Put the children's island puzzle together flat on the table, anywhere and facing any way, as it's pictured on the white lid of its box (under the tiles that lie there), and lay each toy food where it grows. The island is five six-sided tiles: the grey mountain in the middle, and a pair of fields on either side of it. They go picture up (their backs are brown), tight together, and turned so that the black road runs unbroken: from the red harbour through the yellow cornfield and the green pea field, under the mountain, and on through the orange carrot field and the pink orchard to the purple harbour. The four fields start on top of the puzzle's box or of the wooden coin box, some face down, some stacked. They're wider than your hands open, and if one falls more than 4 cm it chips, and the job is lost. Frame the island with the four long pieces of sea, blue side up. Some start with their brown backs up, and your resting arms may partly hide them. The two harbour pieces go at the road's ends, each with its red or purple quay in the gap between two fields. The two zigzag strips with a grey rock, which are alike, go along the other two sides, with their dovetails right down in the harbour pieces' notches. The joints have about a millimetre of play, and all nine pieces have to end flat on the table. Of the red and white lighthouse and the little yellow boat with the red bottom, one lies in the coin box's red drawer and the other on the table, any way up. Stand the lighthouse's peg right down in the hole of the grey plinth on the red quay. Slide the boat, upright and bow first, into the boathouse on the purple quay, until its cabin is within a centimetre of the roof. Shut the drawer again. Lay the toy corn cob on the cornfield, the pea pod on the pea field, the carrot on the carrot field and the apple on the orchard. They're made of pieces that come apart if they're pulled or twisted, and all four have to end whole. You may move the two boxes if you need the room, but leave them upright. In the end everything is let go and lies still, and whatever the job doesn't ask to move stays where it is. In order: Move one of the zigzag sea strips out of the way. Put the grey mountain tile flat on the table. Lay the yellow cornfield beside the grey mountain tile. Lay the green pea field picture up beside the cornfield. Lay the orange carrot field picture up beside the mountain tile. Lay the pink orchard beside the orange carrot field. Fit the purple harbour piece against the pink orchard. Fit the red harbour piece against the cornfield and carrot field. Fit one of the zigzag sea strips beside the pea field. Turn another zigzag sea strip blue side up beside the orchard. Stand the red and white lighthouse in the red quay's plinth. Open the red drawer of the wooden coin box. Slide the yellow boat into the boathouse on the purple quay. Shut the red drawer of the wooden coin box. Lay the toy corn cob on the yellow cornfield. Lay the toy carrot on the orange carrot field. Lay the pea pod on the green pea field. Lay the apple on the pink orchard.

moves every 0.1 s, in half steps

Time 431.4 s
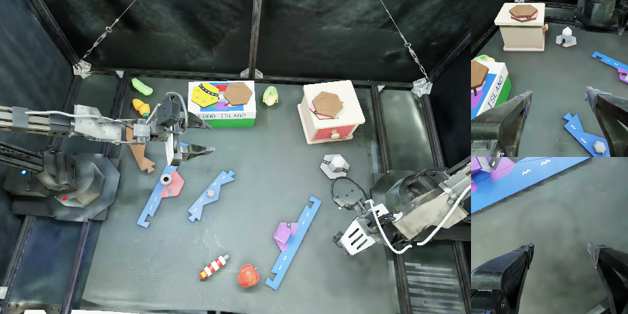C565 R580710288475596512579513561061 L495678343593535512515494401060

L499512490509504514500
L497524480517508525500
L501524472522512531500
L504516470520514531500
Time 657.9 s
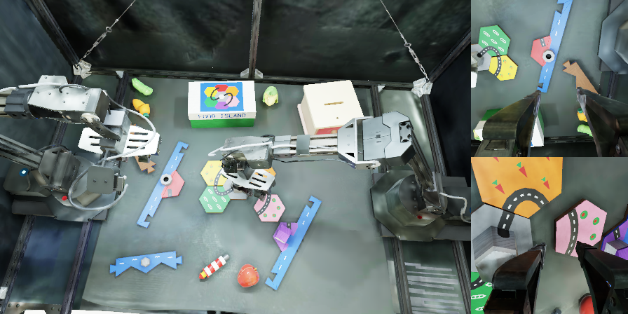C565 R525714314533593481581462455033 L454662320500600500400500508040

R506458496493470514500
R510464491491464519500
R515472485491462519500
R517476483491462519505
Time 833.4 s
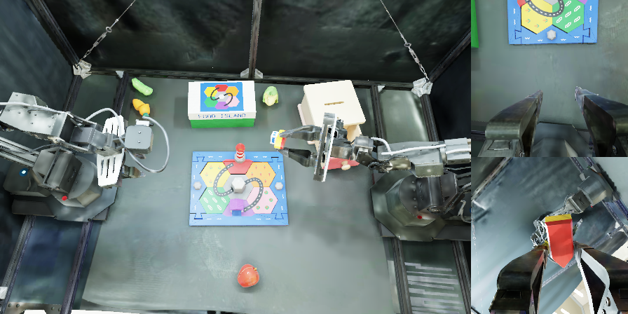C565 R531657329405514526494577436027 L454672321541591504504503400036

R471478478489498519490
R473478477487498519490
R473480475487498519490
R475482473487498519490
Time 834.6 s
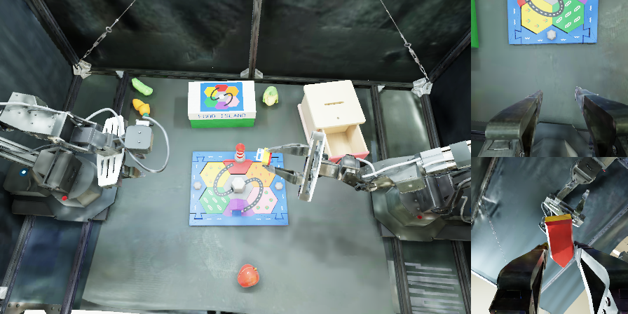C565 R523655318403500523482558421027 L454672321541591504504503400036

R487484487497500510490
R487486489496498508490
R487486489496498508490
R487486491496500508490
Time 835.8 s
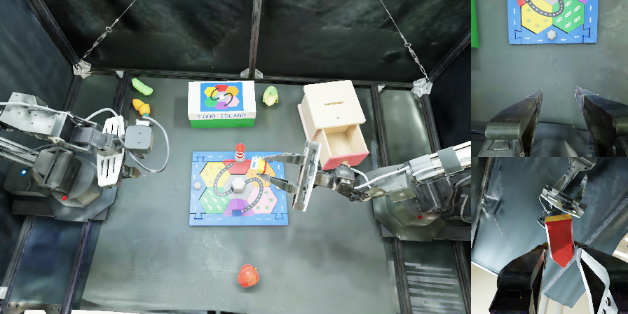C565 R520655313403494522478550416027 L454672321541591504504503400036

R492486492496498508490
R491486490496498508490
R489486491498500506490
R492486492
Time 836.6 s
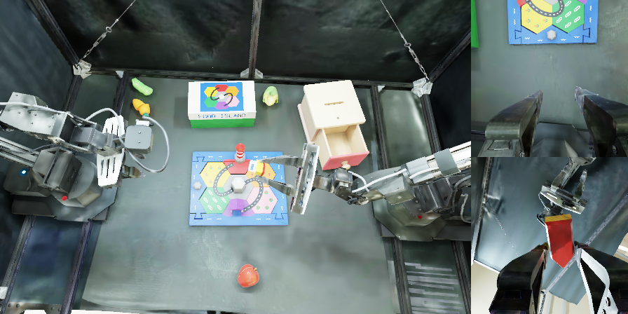C565 R519654312403491522477546414027 L454672321541591505504503400036

R498490500
R498492500
R498494500
hold
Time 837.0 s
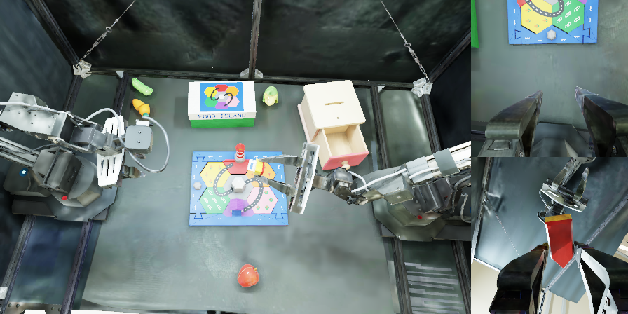C565 R519653312403490522476546415027 L454672321541591505504503400036

hold
hold
L526488499505508488500
L552476495513516475500
L568468492516522467500
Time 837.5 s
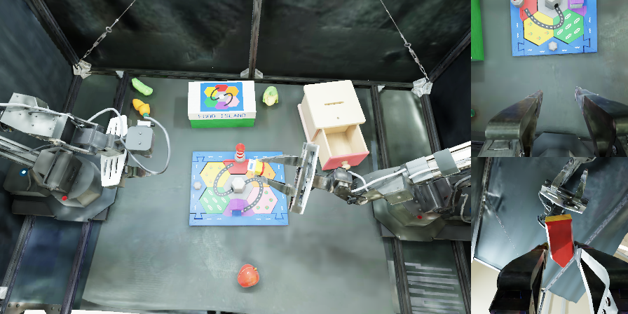C565 R519653312403490522477547415027 L459670320549587506499507400036

L574464492516524463500
L576462494516522461500
L574462494516522463500
L572466492518522463505
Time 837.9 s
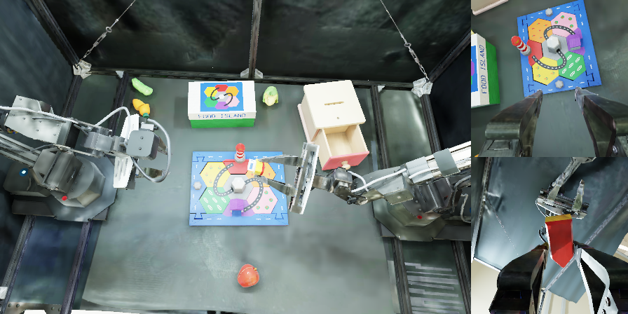C565 R519653312403490522477547415027 L473663319568573506489518402037

L572466494518522463505
L570468492518522465500
L570470494516522465500
L544482500511514477500
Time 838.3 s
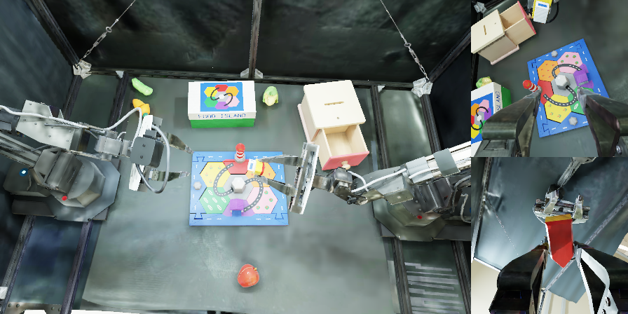C565 R519653312403490522477547415027 L485657317583556502481531407040

L538484504509510480500
L540484502509510480500
L542484502509512480500
L526490503507508486500
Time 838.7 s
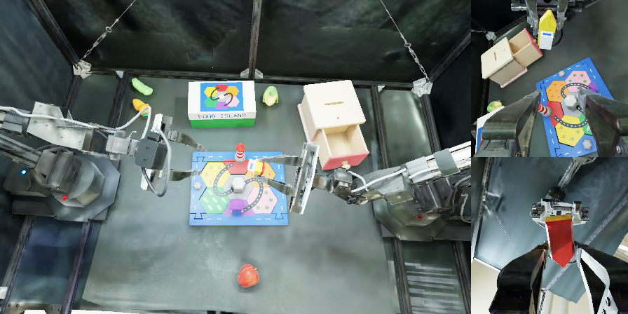C565 R519653312403490522477547415027 L493654317589546499478539411040

L520492503503504488500
L518492503503504490500
L518492503503504490500
L516494505503504490500
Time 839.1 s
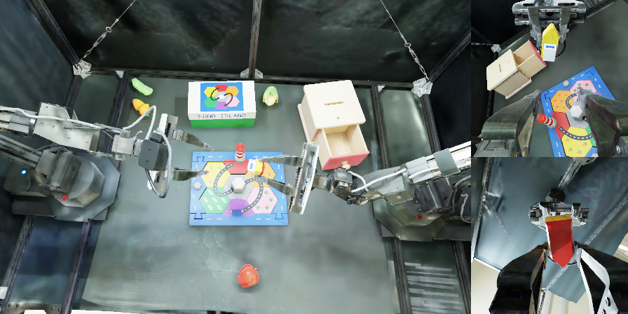C565 R519653312403490522477547415027 L496652316592540496478543413040

L514494505504504492500
L514494505504504492500
L514496505502502492500
L512494505500502492500
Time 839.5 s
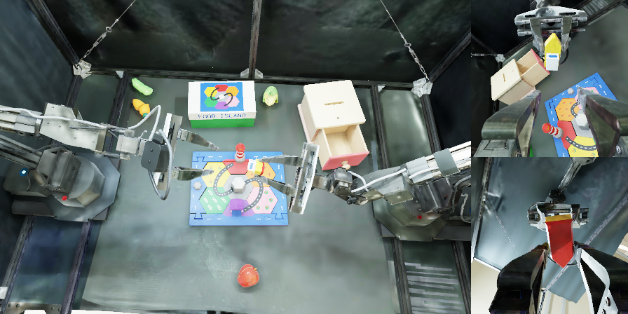C565 R519653312403490522477547415027 L499651316593536494477547415040

L506498506
L500498506
L498500506
L496502506
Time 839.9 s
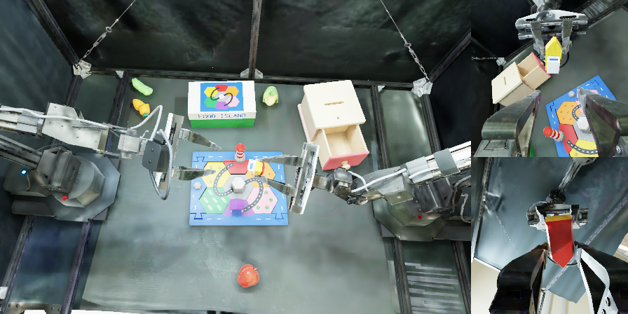C565 R519653312403490522477547415027 L500650316594534494477547415040

L496502506
L496502506
L498498504
L498498502
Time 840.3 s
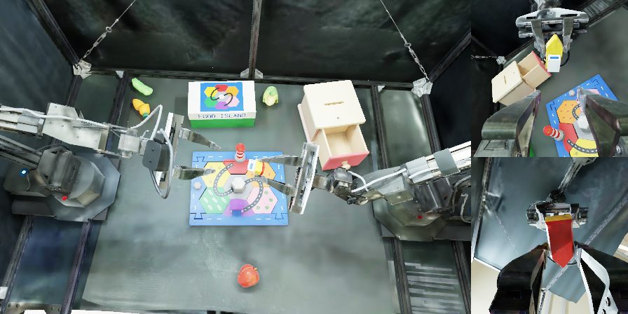C565 R519653312403490522477547415027 L500651316594535494477547415040

hold
hold
hold
hold
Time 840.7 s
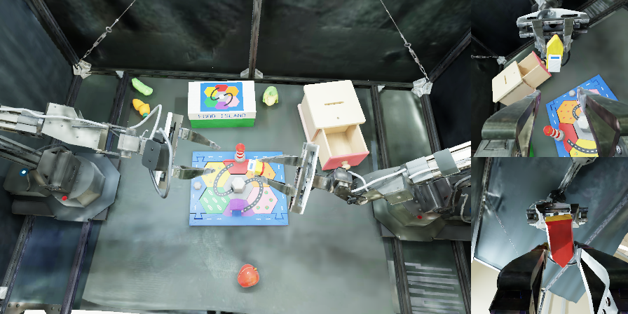C565 R519653312403490522477547415027 L500650316594534494478547415040

hold
hold
L528508501
L554516501502502500500
L552510503
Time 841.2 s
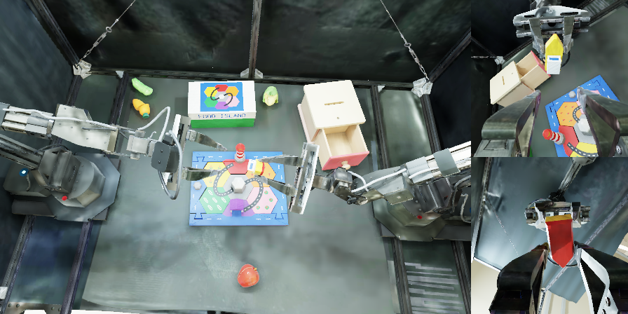C565 R519653312403490522477547415027 L504653317593535494477547415040

L550504501
L548502497
L544504498
L538500498
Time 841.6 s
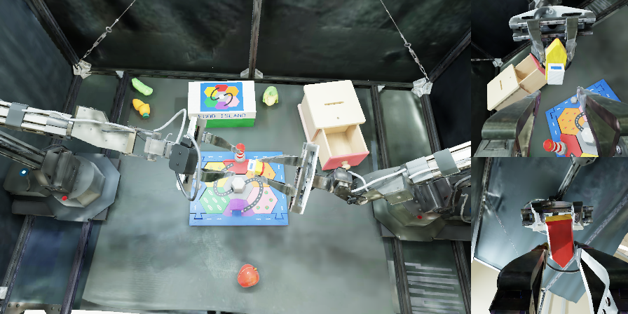C565 R519653312403490522477547415027 L511655317593536493476547415040

L534498498
L528496499
L526494497
L524496499
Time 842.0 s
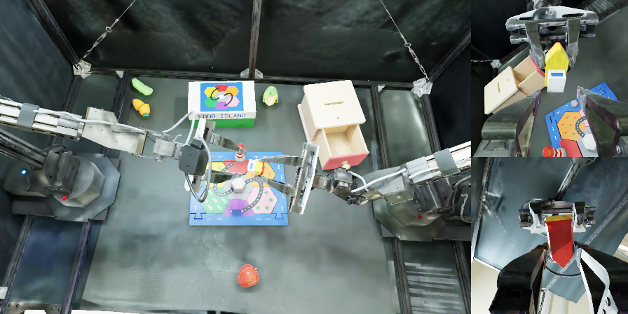C565 R519653312403490522476547415027 L515657316593536493475547415040

L520494499
L520494499
L520494499
L516492499
